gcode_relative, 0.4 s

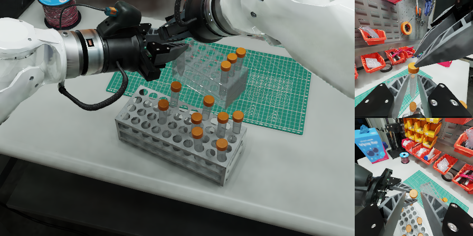R 549 105 283, 53 49 -69, 68 -73 0, 31. L 559 115 230, 60 -74 -31, -77 -64 4, 15. Camera 13 0 765, 58 13 -80, 21 -98 0

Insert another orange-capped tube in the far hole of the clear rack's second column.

T1 G91 G1 X5.7 Y5.1 Z-7.7 A-0.1 B-0.1 C0.1 S32.5
T2 G91 G1 X0.0 Y0.0 Z0.0 A0.0 B0.0 C0.0 S0.0
